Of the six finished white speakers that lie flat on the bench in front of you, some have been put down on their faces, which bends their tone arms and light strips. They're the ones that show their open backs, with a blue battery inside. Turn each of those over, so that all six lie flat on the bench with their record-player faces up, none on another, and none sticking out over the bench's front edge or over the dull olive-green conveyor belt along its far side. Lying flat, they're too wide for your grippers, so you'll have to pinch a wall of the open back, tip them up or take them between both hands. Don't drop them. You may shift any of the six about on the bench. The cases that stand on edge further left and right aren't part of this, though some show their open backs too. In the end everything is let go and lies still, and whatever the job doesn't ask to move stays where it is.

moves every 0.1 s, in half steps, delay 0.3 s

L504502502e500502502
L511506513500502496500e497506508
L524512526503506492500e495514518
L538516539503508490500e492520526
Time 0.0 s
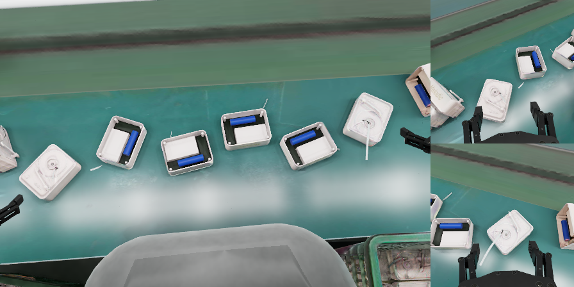C572 R606676315466560573590499543072e599654194 L393675275525556579595502468073e426650163

L553520552503510488500e492524534
L566522563503514484500e489528543
L582522570503518482500e487532551
L593520576503520484500e486532557
L605518581503522484500e486532565
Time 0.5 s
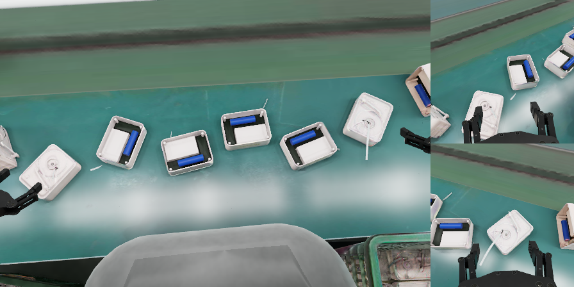C572 R606676315466560573590499543072e599654194 L400678282533553578593496464073e425653167

L617516580501526486500e485530571
L625514576499528490500e483526577
L633510573499530492500e482522583
L638508565498534496500e482518587
L637508557498536500500e482512591
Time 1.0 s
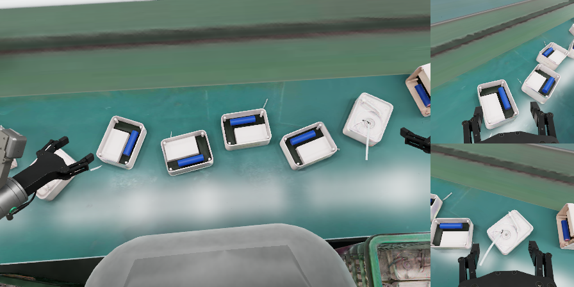C572 R606676315466560573590499543072e599654194 L428684303556545569582483445073e422661184

L631510547498534504500e482506591
L624514536497534510500e482498589
L615520526497534514500e482492589
L601524517497532520500e482486587
L584530510494530524500e482480583
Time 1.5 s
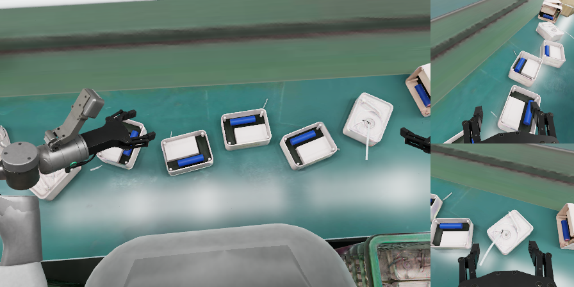C572 R606676315466560573590499543072e599654194 L462687317574546549562481424073e417665206

L568534507496528526500e483476579
L548538505498524528500e483472573
L530542502498522530500e484470565
L514542503498520530500e486468561
L502540506500516528500e486468553
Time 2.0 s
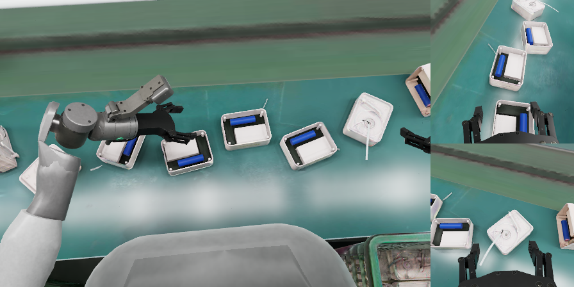C572 R606676315466560573590499543072e599654194 L483694320575560529545486412073e413661225

L489538507500512528500e487468545
L482534507500510526500e489470539
L480528507501508522500e492474532
L480524507501506518500e492480524
L482518505501504514500e495484518
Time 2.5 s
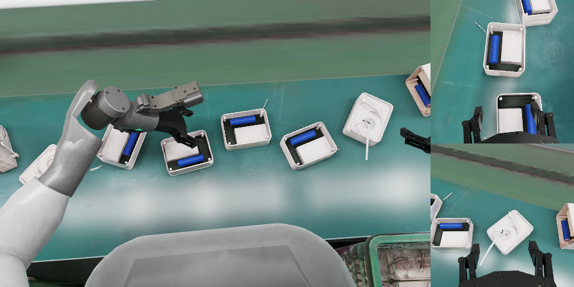C572 R606676315466560573590499543072e599654194 L486705321559579516531496405073e410653240

L488510505501502510500e497490510
L492504503e498496504
hold
hold
hold
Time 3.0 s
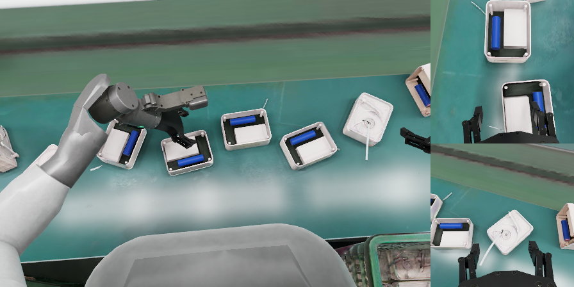C572 R606676315466560573590499543072e599654194 L483709322550585514528500404073e409649245

hold
L502512502498500504460
L506522502497500508460
L510518501498502506460
L508516503498502506473
L508518505500500506485
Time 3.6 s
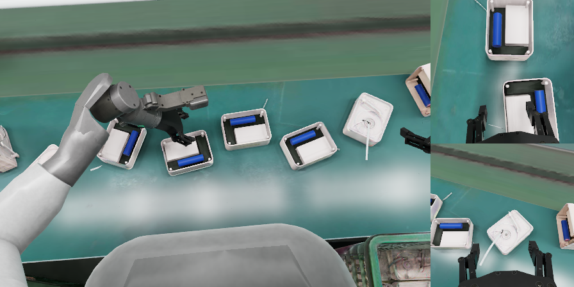C572 R606676315466560573590499543072e599654194 L482711323548587514528500404050e409649246

L510518503500500506494
L508518503498500506500
L506514504498502506500
L506512504
L506512502500500504500
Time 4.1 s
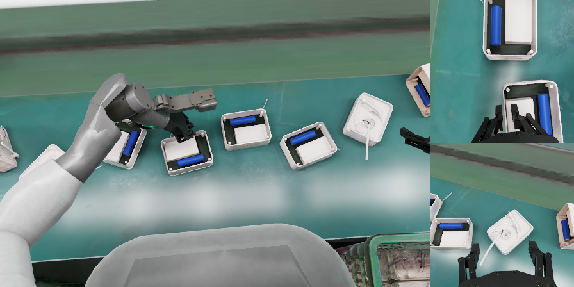C572 R606676315466560573590499543072e599654194 L484716323543590512527500404014e413649249

L506510500
L506508500498500504500e505492514
L504508502498500506500e505490516
L504508504500502506500
L504508502500500506500
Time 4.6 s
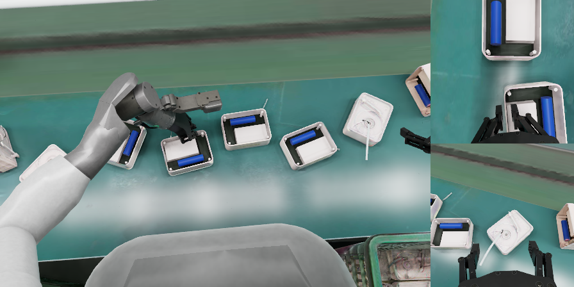C572 R606676315466560573590499543072e599654194 L485719324539591511527500404014e415649251

L504508500
L506506500500500504500
L502508502498500506500
L504508502498502506500
L504508502500502506500
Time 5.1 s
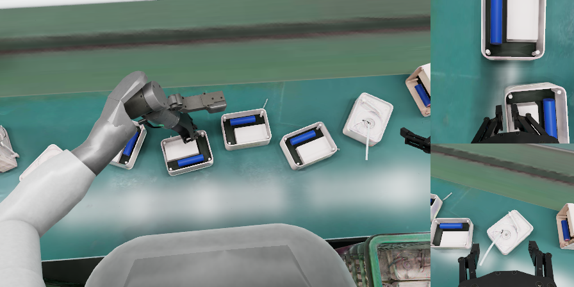C572 R606676315466560573590499543072e599654194 L486721324535593510527500404014e417648254

L504508500
L504508500498500504500
L504508500498500506500
L504504500
hold
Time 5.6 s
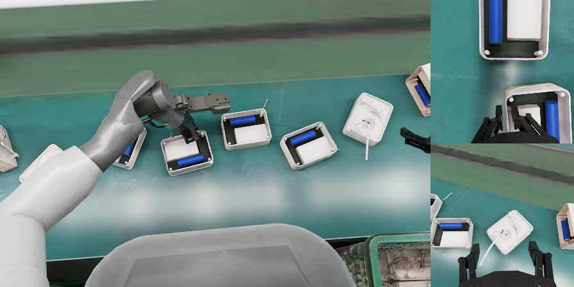C572 R606676315466560573590499543072e599654194 L486723324530595508527500404014e419648256

hold
hold
hold
L502500500500500500486
L502500500500500500486
L502500500500500500494
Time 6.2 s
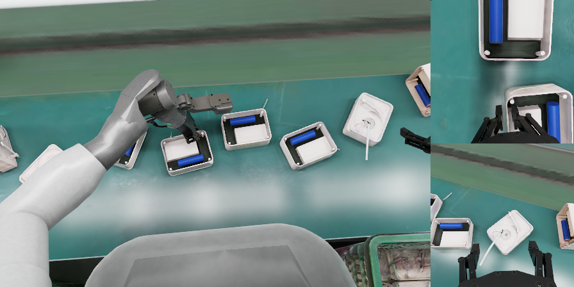C572 R606676315466560573590499543072e599654194 L486724324528596508527500404014e421647257

hold
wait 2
L498488500503492492498
L498476502507484484498
L494472504507482480498
L494472502507482478498
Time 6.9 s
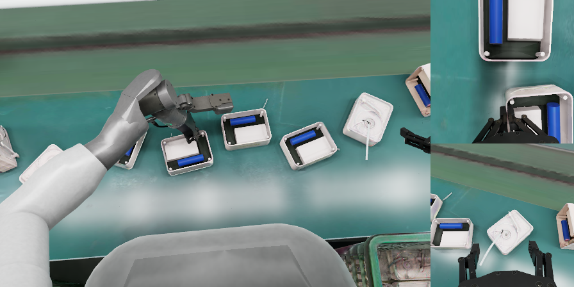C572 R606676315466560573590499543072e599654194 L487723324529595508527500404002e420648256

L490472505510478477498
L490478503507482480498
L488480501507482480498
L488474505511480479498
L488482503509484485498
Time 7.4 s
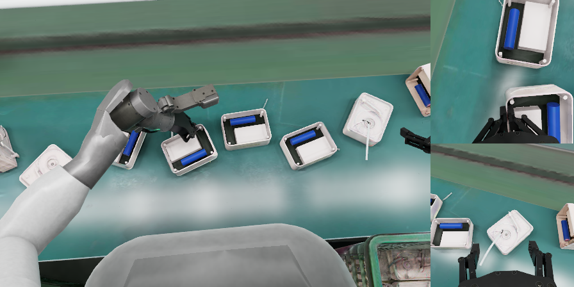C572 R606676315466560573590499543072e599654194 L485717325543588521543500410002e415653245

L486482503511482483498
L484476507516478477498
L486488501509484485498
L486490501509484487498
L485480509517478479498
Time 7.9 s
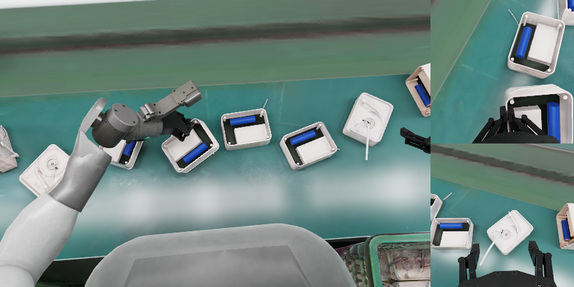C572 R606676315466560573590499543072e599654194 L483711327552577537557501418002e413658232

L482482505520474477498
L480484503520472477498
L482484503522474477498
L482488503521474479498
L482494503519476483498
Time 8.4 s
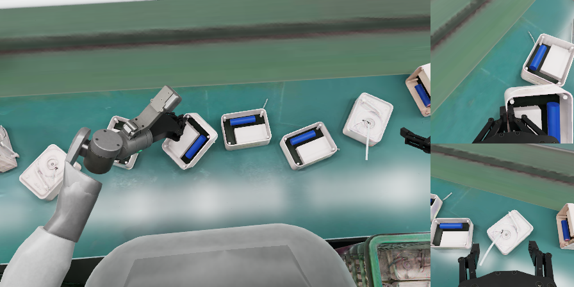C572 R606676315466560573590499543072e599654194 L479707329555561557572501430002e415663217

L486494501517478485498
L488496501515482489498
L488498501515484489498
L486498503517482489498
L486502501517482491498
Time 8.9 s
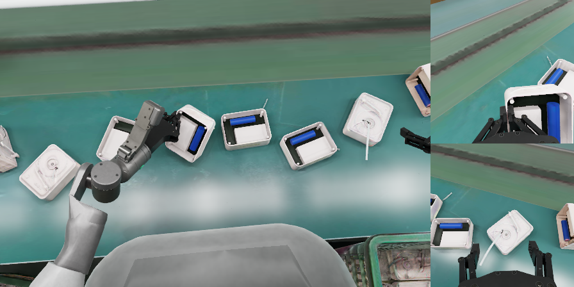C572 R606676315466560573590499543072e599654194 L476704331549539578585500447002e422667202

L488502501517482491498
L488502503519480491498
L490502501516482493498
L490506499518482493498
L490504501523480491498
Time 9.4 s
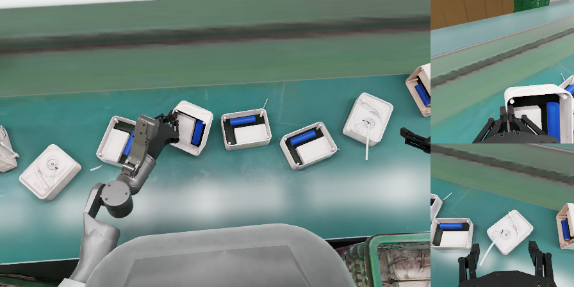C572 R606676315466560573590499543072e599654194 L473703332538521590592500461002e430668196

L496508500515486493498
L498508500516484495498
L494502502524476496498
L500508500514486495498
L500510500514488497498e508506527
